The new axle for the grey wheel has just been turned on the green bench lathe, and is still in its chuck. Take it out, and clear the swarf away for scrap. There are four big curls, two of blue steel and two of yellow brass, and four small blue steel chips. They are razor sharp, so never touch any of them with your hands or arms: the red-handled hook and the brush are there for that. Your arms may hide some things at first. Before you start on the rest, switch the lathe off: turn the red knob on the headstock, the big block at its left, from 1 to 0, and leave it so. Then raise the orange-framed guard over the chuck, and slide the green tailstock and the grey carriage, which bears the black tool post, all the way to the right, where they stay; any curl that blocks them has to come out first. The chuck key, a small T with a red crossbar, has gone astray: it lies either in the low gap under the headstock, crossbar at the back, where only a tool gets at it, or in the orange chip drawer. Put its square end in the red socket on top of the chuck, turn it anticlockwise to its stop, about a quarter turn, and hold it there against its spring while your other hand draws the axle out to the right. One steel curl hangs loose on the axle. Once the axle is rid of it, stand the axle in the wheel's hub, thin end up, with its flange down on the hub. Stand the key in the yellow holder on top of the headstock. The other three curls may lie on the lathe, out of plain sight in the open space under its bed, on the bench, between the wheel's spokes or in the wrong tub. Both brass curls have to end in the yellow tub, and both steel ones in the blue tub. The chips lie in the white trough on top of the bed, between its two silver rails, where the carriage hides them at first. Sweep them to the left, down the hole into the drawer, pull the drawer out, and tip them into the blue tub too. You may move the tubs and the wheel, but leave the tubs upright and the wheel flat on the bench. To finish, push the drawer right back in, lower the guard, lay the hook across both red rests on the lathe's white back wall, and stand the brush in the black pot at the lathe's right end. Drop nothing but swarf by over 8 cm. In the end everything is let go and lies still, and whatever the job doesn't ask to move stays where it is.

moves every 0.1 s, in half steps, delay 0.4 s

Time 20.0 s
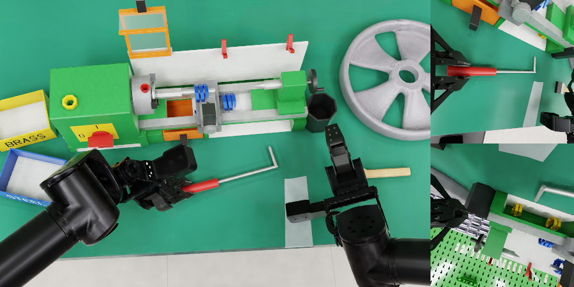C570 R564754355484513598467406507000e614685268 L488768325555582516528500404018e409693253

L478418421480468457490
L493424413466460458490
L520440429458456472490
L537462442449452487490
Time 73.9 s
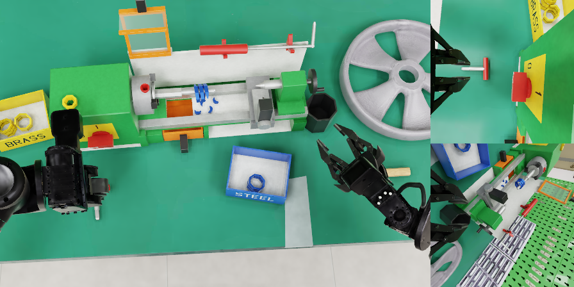C570 R557738344456534583575463555037e636669250 L441755319497599515599501514021e399687246

R431492488454522574500 L502496502
R427494488452524571500 L502496502
R428494490452526569500
R428490492454530568500
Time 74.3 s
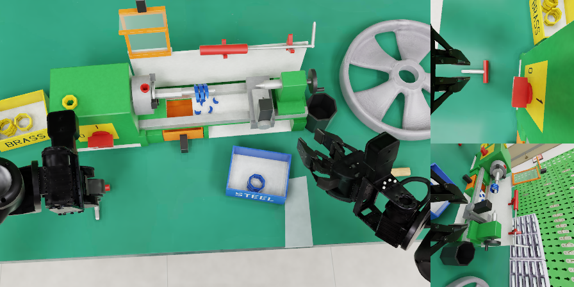C570 R545736342446534577584528546037e634675249 L440755318497599514599501515021e398685246

R432492494454534566500
R440494497461534556500e449572489 Le492484504
R448492499467532546500e445572487 Le492482504
R464498498474526533500
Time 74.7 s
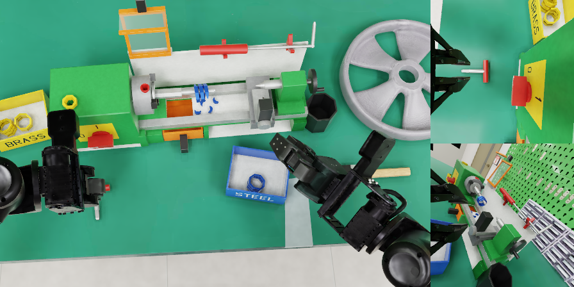C570 R532735341445533577561579510037e628685251 L440755319497599515599501514021e398684246

R474496499483518521500
R488498499491510512500
R494498500
hold
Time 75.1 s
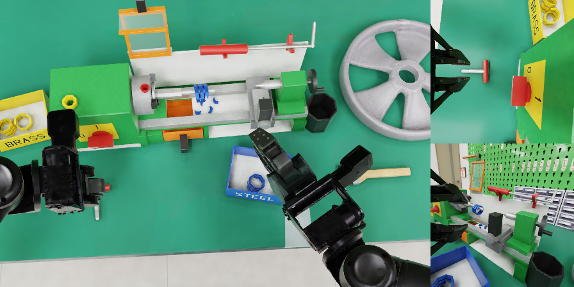C570 R521734341451534580526594476037e618697250 L440755319497599515599501514021e397683246

hold
hold
hold
hold
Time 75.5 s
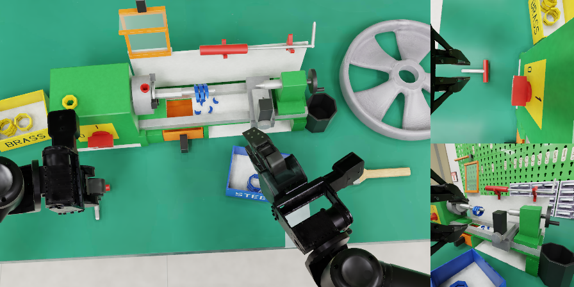C570 R519733341454535581517594469037e614701250 L440755319497599515599501514021e397683246

L500530508500500500505
L497562514498500500505
L502574506
L502572500
L502556496
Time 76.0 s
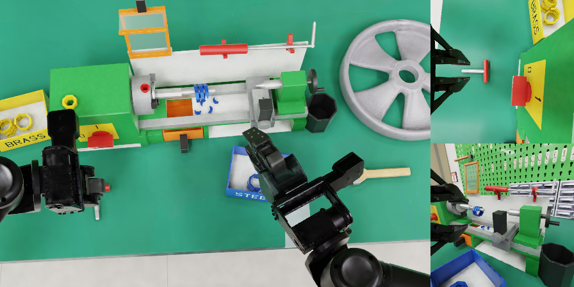C570 R519733341454535581517594469037e614701250 L440756319497599515599501514022e397683247

L502544494
L502522496
L502510494
L502504498
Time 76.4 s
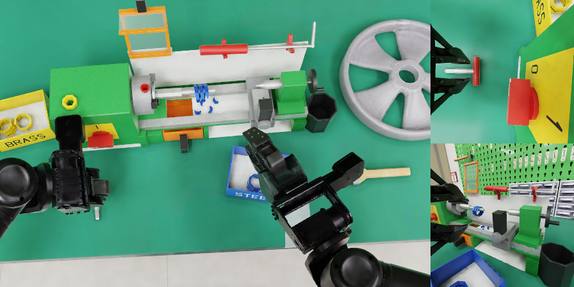C570 R519733341454535581517594469037e614701250 L439769321497599515599501514025e401687249

L502504498
L502504498
hold
hold
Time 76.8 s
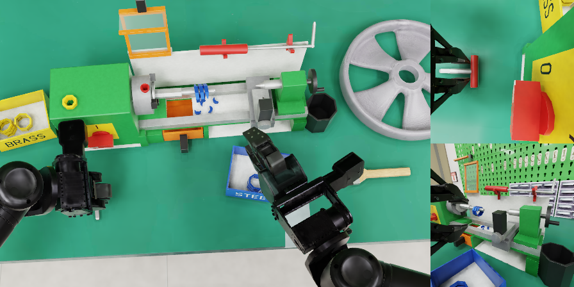C570 R519733341454535581517594469037e614701250 L440772321497599514599501514025e403688249

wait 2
R500500500500500500462 L500500498500500500474
R500500500500500500462 L500500498500500500474
R500500500500500500474 L498502498500500502485
R500500500500500500493 L496502500500498502491
L498502500500500500491
L498502498500500500491
hold
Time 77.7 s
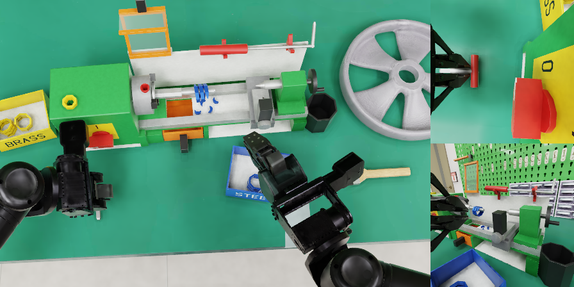C570 R519733341454535581517594469003e614701250 L440773321497599514599501514009e403689249

hold
hold
L498472492
L499442486
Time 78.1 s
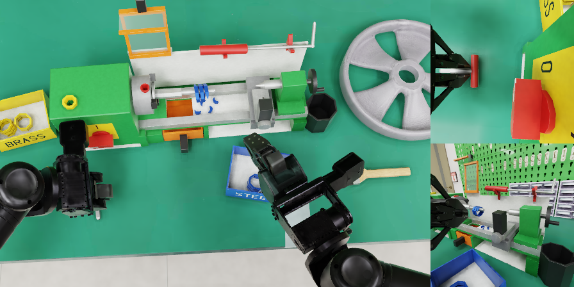C570 R519733341454535581517594469000e614701250 L440773321497599514599501514010e402688249

L500420498510498499491
L502414502518496495491
L507408514534494494491
L512402531548492495491
L528396544556494497491
L537394554562494501491
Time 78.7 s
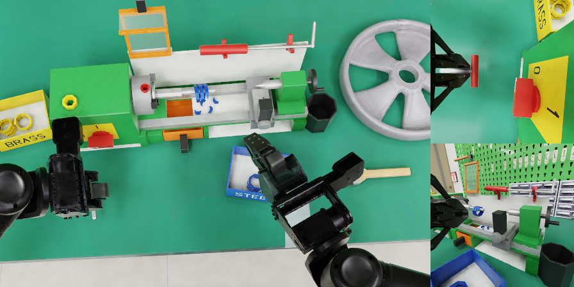C570 R519733341454535581517594469000e614701250 L440761319498598518599500516010e398684245

L549398561562496505491
L554406565560496509491
L562412574560498509491e545568517
L566422576559500511491e557576525
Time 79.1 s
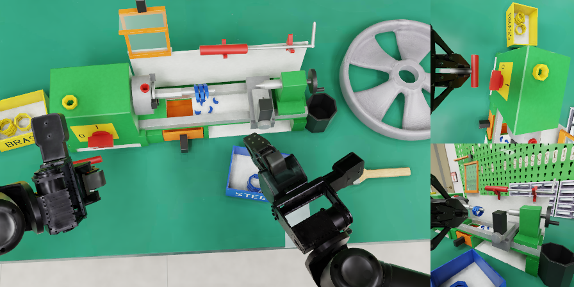C570 R519733341454535581517594469000e614701250 L443740328497585553598491520009e391679236

L564430580559500515491
L566438582559502517491
L560452573555504515491
L553470563547506515491
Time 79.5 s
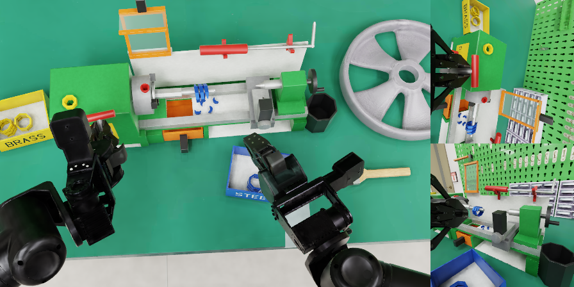C570 R519733341454535581517594469000e614701250 L452720344488551585598492519009e396688237

L538496544537506512491
L524510529530506510491
L511536513514504505491
L504550504
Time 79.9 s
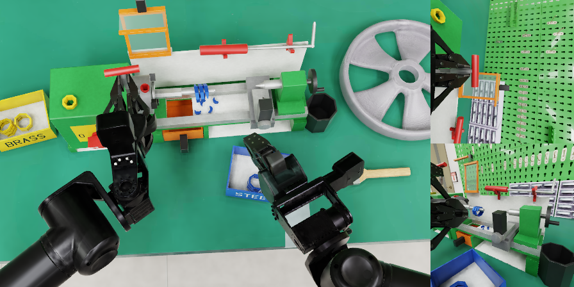C570 R519733341454535581517594469000e614701250 L464706360486507599599497514009e409700243

L502532500
L502510500
hold
hold
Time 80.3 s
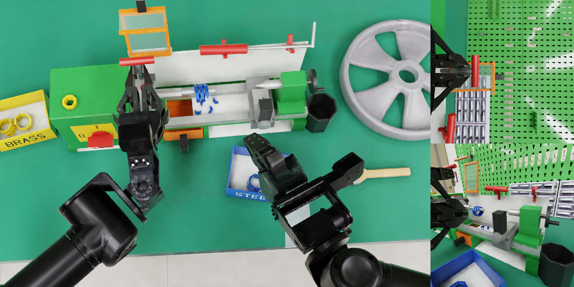C570 R519733341454535581517594469000e614701250 L469710365490489599599501510009e417705246

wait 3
L500504500
L498512500502500498491
L498520500
L500526498
L502524498
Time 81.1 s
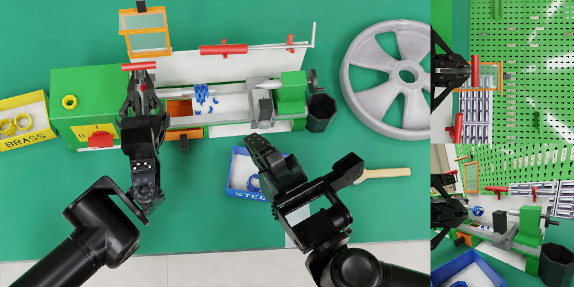C570 R519733341454535581517594469000e614701250 L469713365490489599599501510009e418706245

L500524498
L500522498
L500520498
L502516498
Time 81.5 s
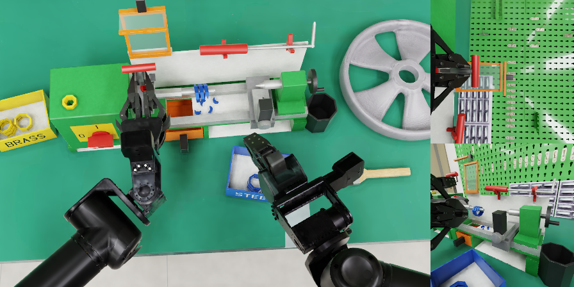C570 R519733341454535581517594469000e614701250 L469715365490488599599500510009e420707245

L500520498
L502526498
L502528498
L500528498494500502491
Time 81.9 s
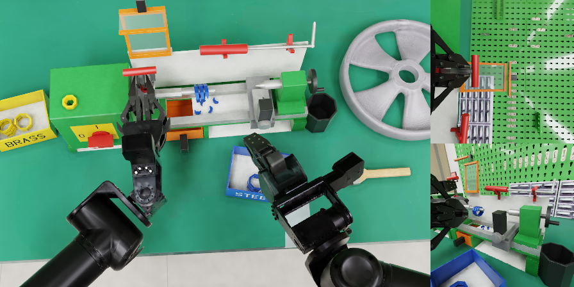C570 R519733341454535581517594469000e614701250 L468718365490488599599499510010e421708245

L498520498
L500520498
L500520498
L500520498
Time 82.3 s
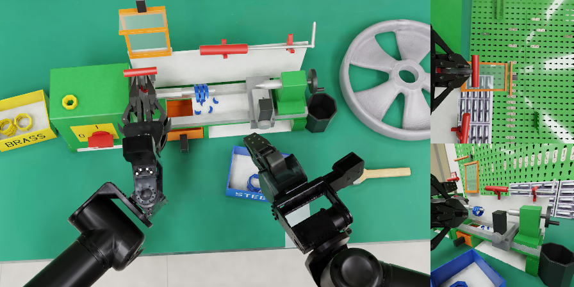C570 R519733341454535581517594469000e614701250 L469719365490487599599499510010e422708245

L500520498
L500520498
L500520498
L498520496
L498520492
L498520492
L498510494
L498510496
L498510496
L498510496
L498510496
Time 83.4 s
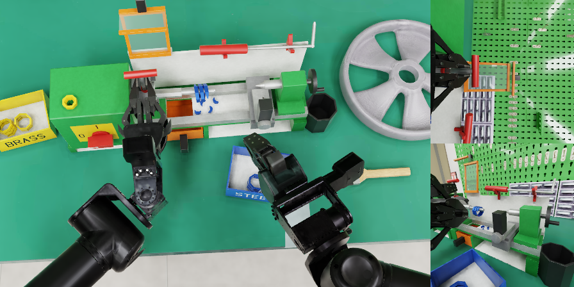C570 R519733341454535581517594469000e614701250 L469720365490488599599499510010e422708245

L498510496
L498510496
R500500500500500500540 L500506498500500500539
R500500500500500500540 L500502500502500500539
R500500500500500500531 L503496476502500500531
R500500500500500500512 L507494450500500500512
L508486436496504500500
L508472434496508500500
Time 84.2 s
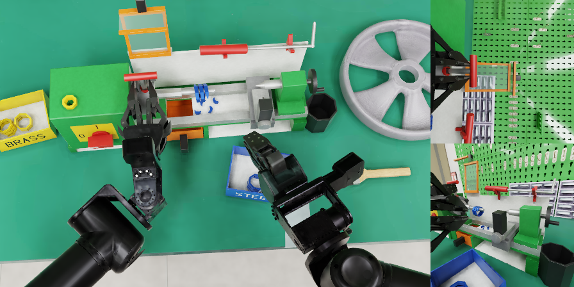C570 R519733341454535581517594469018e614701250 L468721365490488599599499510026e421708244

L501470452490528499500
L498480470484544501500
R477502513495502510500 L473468486481556513500
R452506527491504520500 L460458498477568521500
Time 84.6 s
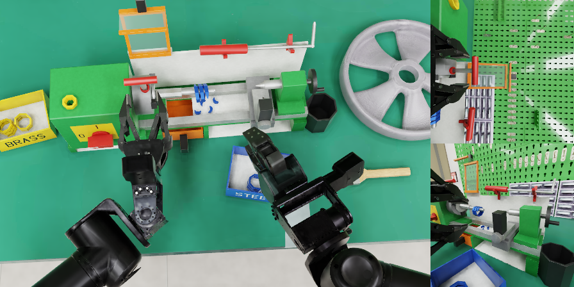C570 R519733341454535581517594469037e614701250 L470718355491488599600499509047e415706239

R417504543489508523500 L441446523474568535500
R395506556487514523500 L440450541471566544500
R383496556494518508500 L453458555468556542500
R383490550501520490500e335518549 L470470562462550538500
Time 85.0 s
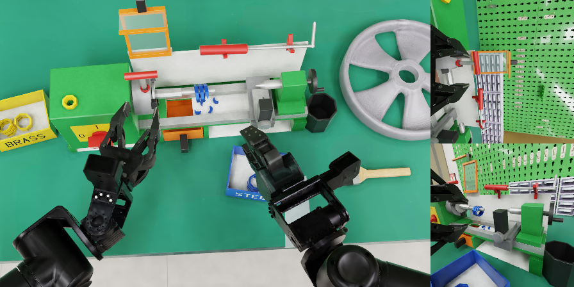C570 R516734343453535581512593466037e610703251 L469714349529504596596501471047e398691235

R400488532503514486500e366500539 L501478554466540526500
R427494522503508488500 L515488547471528518500
R465496514502504492500 L532512536479518511500
R488494505 L540518536492508504500e547516557
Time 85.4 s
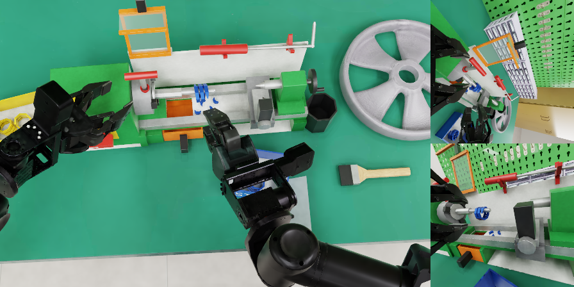C570 R497736353460537584500591460037e588709258 L461712354564542564568509427047e390672241

L539530526e540524536
L539530524
L521518513
L508508502
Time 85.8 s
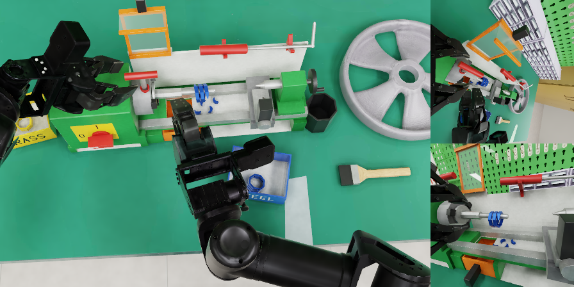C570 R484735357468538586504592461037e570709264 L465713362568560542551502414047e399671259

hold
hold
hold
hold
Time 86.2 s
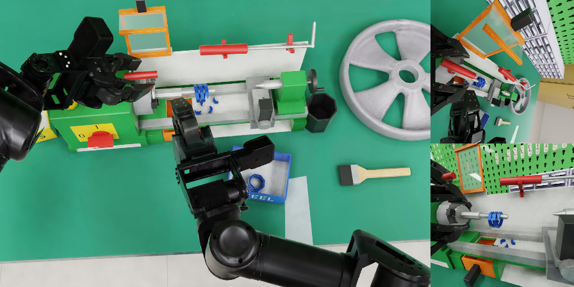C570 R484735357468538586504592461037e570709264 L471717365568561540550501414047e405675264

L500500502500500500460
L500500500500500500460
L502498500500500500465
L502498500500500500484
L500500500500500500488
L500500500500500500488
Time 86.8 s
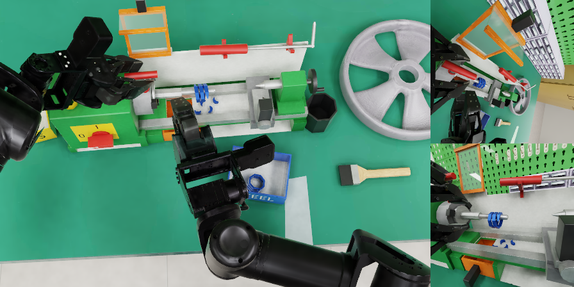C570 R484735357468538587504592461037e570709264 L470718366568561541551501414025e405675264

L500498500500500500488
hold
hold
L500500500500482500490
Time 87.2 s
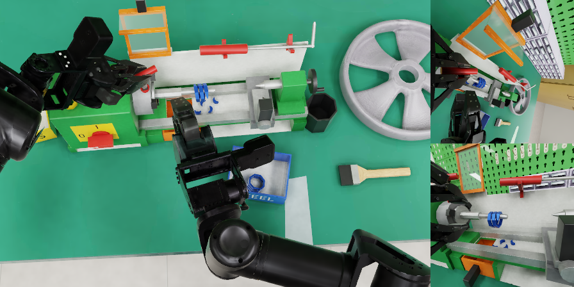C570 R484735357468538587504592461037e570709264 L470718366568561541551501414013e405675263

L498500502500466500490
R493508516 L498500502500448502490
R488516533 L498500502500434500490
R484516541 L498500502502434500490
R491506526 L498500500502458500490
R491506526 L498500500500452500490
R486512533e479482519 L496500502500438498490
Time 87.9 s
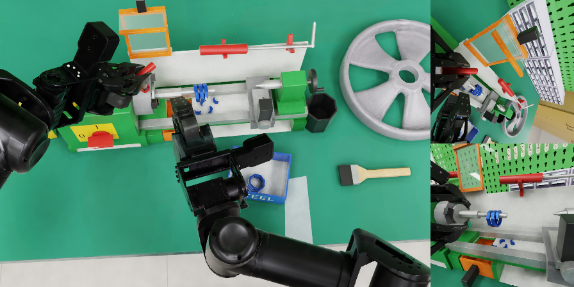C570 R484736359468539586504592461037e569708264 L470718366552562559575500434013e404678261

R491506524e487484519 L496500500500454498490e550558497
R489502523 L496500500500450498490e566562500
R489504515 L496500500500436498490
R496500508 L496502500500434498490
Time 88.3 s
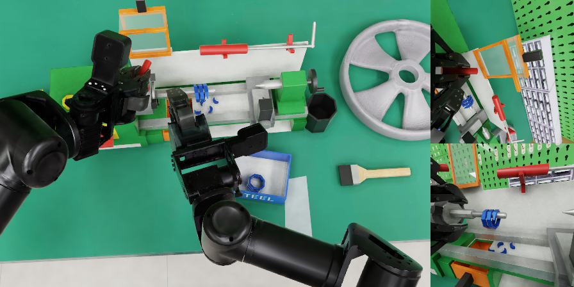C570 R482740365468539586504592460037e564707266 L469718367523562575595502469013e410688259

R496498502 L496504500500450498490
R496498500 L498504500500464498490
R496498500e505492510 L498504500500482498490
Re505492510
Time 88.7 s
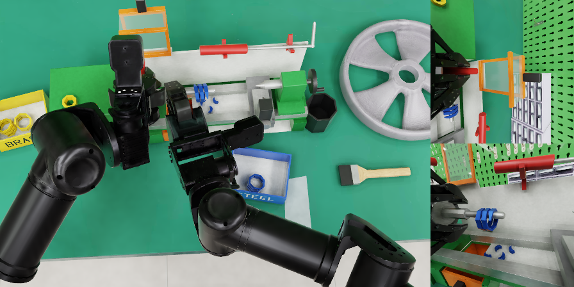C570 R481741369468539586505592461037e562704269 L469717367490561579599502511013e424699260

R500494502
hold
R502506498
R502504498
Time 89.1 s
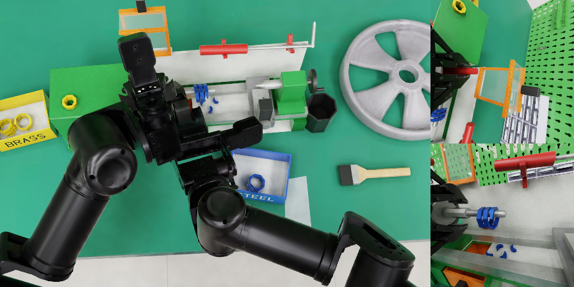C570 R480741369468539586504592460037e562704269 L468717366474561575595502531013e434704261

hold
hold
hold
hold
